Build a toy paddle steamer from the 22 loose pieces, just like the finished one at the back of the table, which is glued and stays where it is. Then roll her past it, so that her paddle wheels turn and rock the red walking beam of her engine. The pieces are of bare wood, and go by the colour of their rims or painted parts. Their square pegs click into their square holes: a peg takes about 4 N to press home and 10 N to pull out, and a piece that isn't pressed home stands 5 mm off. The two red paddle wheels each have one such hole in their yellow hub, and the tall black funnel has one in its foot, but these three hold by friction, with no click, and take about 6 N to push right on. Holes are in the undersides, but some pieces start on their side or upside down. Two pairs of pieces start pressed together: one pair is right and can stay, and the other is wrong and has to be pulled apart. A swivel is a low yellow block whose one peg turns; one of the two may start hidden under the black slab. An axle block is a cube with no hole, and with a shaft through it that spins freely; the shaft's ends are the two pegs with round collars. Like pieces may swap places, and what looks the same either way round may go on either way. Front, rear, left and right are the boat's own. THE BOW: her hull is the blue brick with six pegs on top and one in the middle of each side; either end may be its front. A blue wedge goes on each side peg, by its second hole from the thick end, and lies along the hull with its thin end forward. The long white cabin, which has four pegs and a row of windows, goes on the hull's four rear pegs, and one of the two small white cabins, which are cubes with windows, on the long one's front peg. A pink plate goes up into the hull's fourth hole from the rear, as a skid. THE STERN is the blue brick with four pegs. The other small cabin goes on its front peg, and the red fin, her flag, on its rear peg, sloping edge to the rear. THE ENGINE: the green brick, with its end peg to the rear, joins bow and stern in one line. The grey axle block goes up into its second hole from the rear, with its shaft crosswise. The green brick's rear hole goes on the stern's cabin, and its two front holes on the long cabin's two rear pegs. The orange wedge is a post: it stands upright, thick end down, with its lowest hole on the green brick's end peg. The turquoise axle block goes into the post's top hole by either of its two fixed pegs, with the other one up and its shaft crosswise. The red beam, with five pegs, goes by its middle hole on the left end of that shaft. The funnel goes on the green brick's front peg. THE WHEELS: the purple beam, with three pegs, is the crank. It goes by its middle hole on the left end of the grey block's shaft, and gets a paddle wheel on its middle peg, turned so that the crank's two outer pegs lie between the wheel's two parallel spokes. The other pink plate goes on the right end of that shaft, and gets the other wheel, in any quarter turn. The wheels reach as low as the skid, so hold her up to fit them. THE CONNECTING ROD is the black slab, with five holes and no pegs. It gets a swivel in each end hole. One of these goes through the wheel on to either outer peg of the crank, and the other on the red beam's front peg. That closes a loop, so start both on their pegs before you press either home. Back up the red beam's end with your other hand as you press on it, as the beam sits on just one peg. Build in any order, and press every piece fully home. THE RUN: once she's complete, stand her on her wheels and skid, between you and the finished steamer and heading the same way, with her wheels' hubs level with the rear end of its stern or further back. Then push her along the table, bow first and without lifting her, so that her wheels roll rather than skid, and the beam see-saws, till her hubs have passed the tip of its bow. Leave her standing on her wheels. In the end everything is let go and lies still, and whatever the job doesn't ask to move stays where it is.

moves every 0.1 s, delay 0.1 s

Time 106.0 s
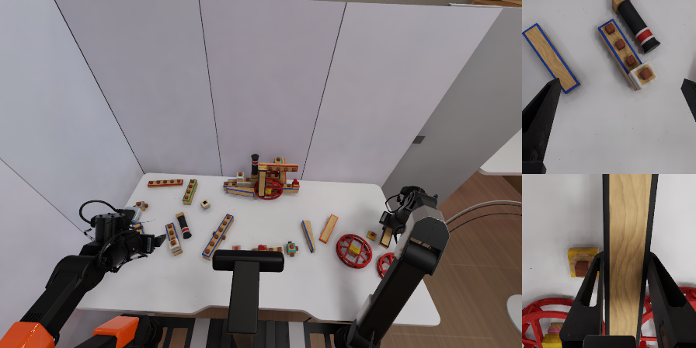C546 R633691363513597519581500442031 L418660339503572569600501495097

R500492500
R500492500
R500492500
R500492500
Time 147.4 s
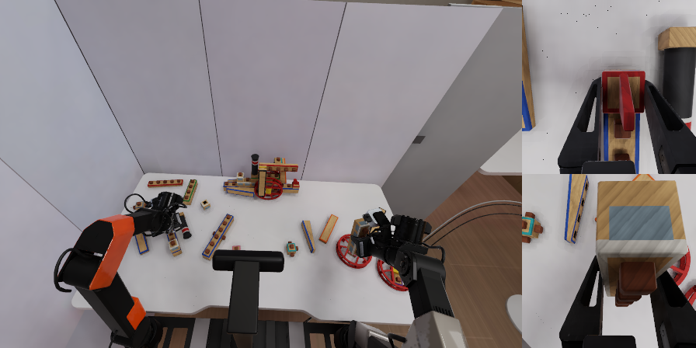C546 R582656339484571569597500523031 L415693366473586544587502549031

hold
hold
hold
L500499500500500500523
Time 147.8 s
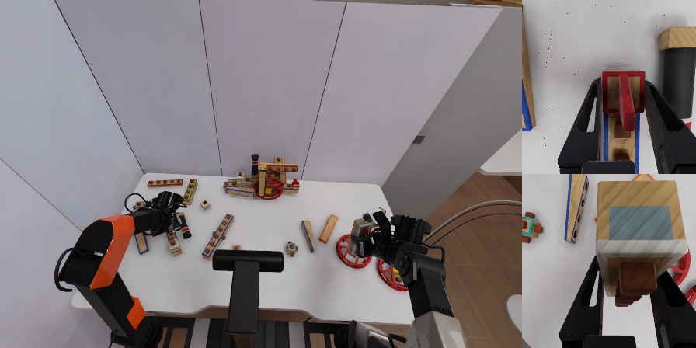C546 R582656339484571569597500523031 L415693366473586543587503549031

L500499500500500500523
L500499501501500500519
L500498502
L500498501
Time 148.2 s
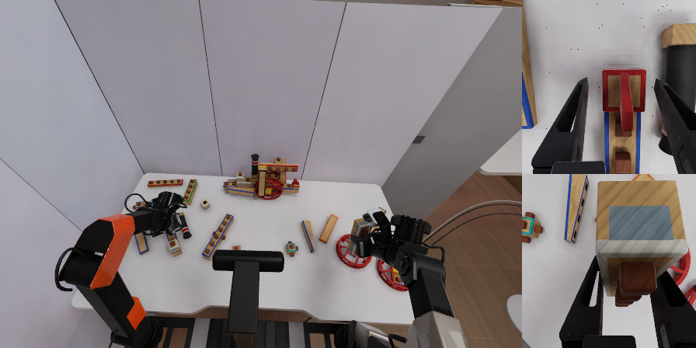C546 R582656339484571569597500523031 L415693365473587542587504549052

L500498501
hold
hold
hold
L503490496
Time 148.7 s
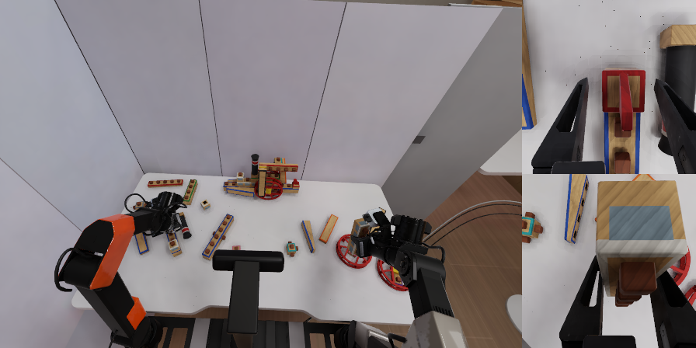C546 R582656339484571569597500523031 L415693365473586543587503549052

L506481491
L514468489500504500500
L520460488501508499500
L527462489502514498507
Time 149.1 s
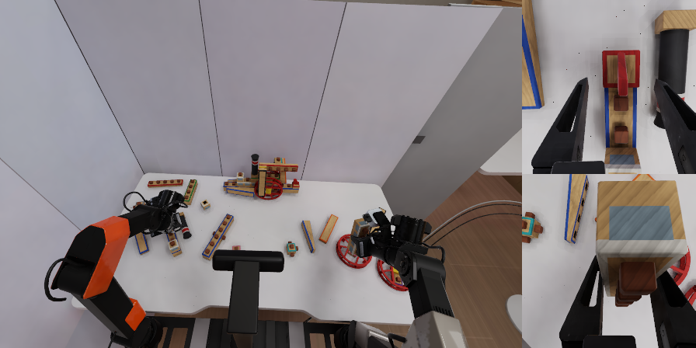C546 R582656339484571569597500523031 L419684361475587542589504546052

L531467489501518498507
L534475488501519499500
L534481489501519499500
L534489488500520499500
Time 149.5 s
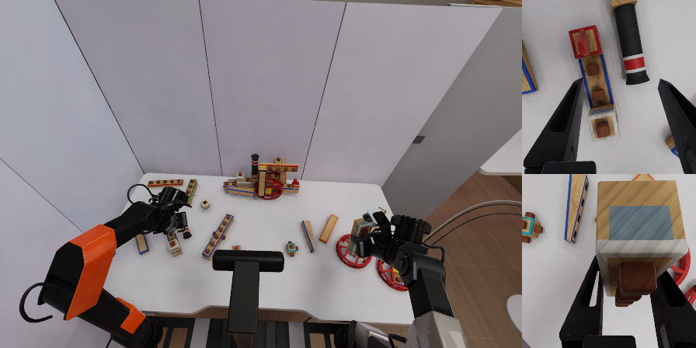C546 R582656339484571569597500523031 L429675357485587547596502527059

L533494488500519498500
L533500487500519499500
L533505487500519499500
L533512487500520499500
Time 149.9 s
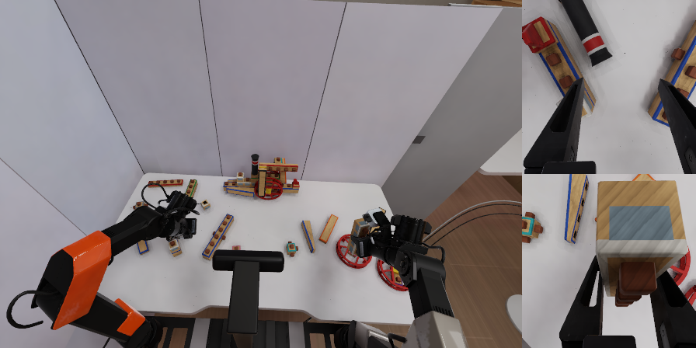C546 R582656339484571569597500523031 L442674353499587549600501501059

L533516488500520499500
L529520488500517499500
L524521490500514499500
L519520491500511500500
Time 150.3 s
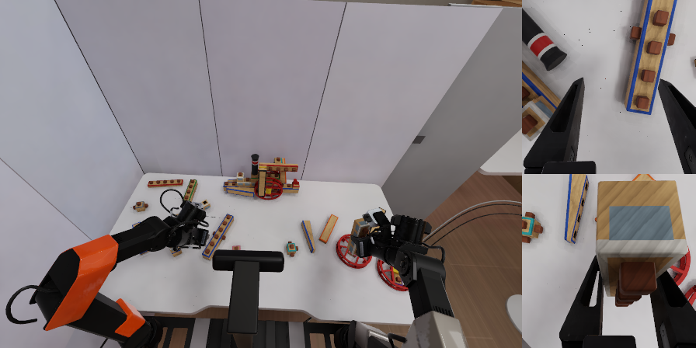C546 R582656339484571569597500523031 L455680348514586548597499475059

L513514494500507501500
L509513497499505501500
L507512500499504500500
L506513500499504500500
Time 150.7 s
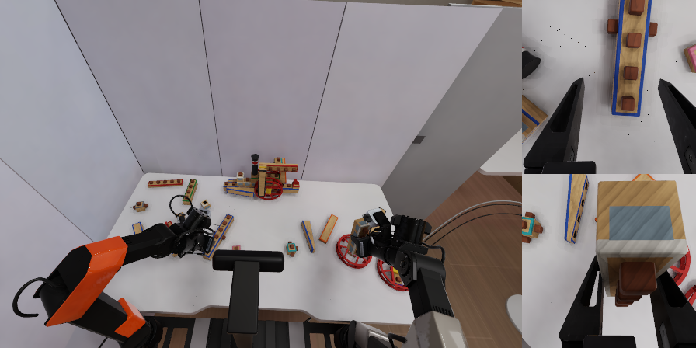C546 R582656339484571569597500523031 L458684347517586548595499469059

L504512500500503501500
L504510499
L504509499499502501500
L504509500499502500500
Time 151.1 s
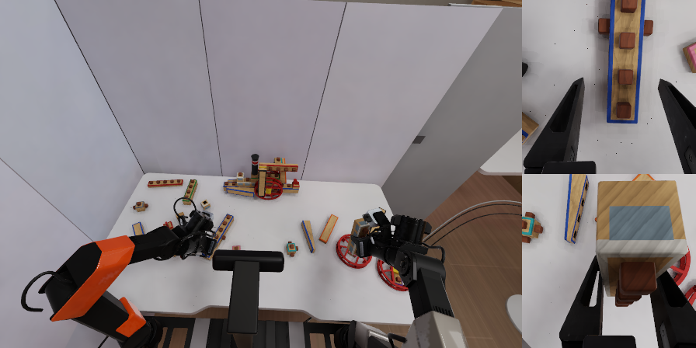C546 R582656339484571569597500523031 L460688347519586547594498466059

L503509500500502500500
L502507500
L501504499
hold
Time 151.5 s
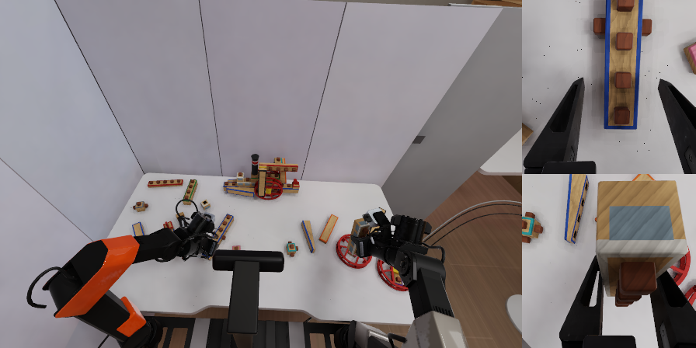C546 R582656339484571569597500523031 L461690348519586547593498465059

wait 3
L502509504499501501500
L503515507
L502519508
L500517507
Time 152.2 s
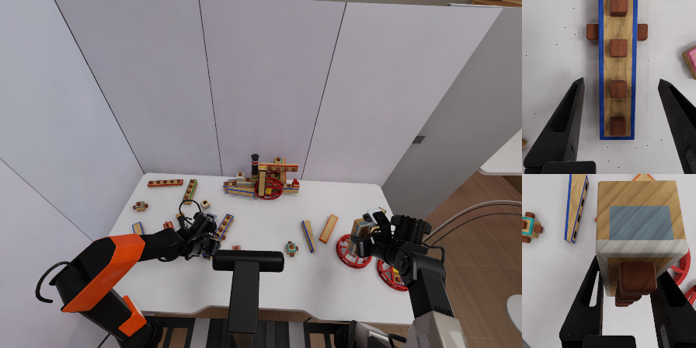C546 R582656339483571569597500523031 L462693349520586547593498463059

L500513506
L500511505
L500509505
L499509505
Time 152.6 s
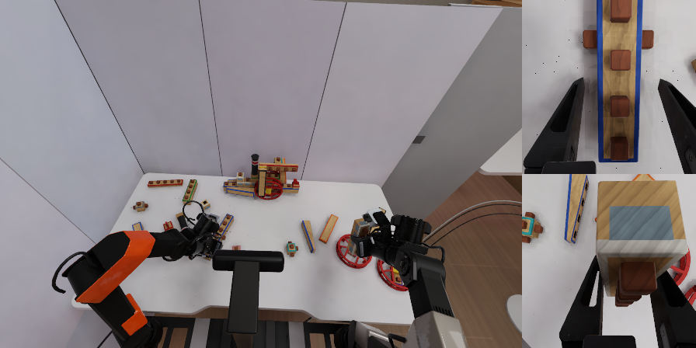C546 R582656339483571569597500523031 L463698351520586546593499463059

L499507504
L499507503
L499506503
L499504503499500501460
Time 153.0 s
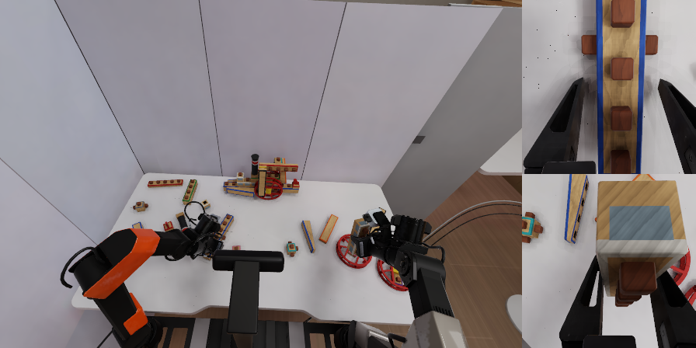C546 R582656339483571569597500523031 L464700352520587546593499463059

L498503502499500501460
L498501501500500500460
L498500501500499500469
L498500501500499500469
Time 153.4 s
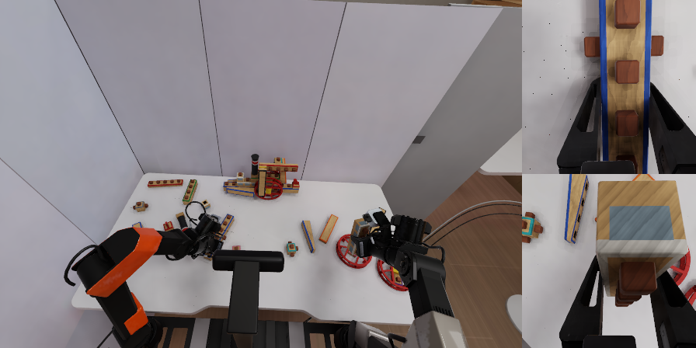C546 R582656339483571569597500523031 L464701352519587546593499462032

L499500501500499500469
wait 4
L500489500
L501477500
L513465496500506500490
L527457494502510498490
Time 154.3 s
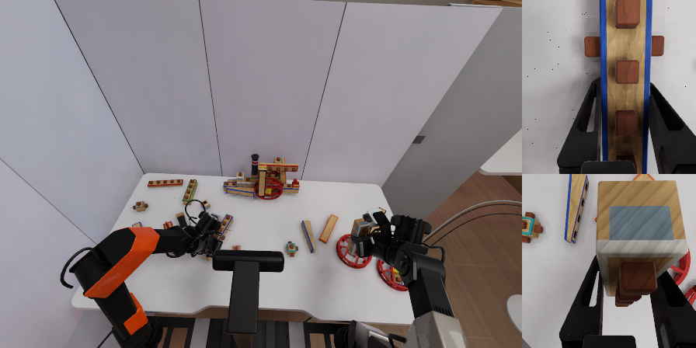C546 R582656339483571569597500523031 L463697351517589543592500462032

L536463490503514498490
L539472487502515498490
L537480485500515499490
L538484485500515499490
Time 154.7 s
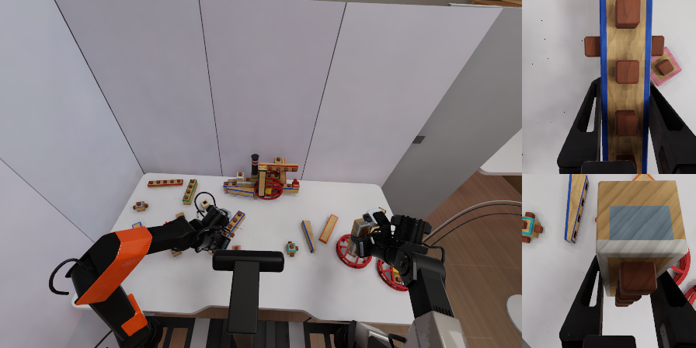C546 R582656339484571569597500523031 L474686348525588541586500448032

L539487485500515499490
L537490485500514499490
L537493485500515499490
L539495484500516500490
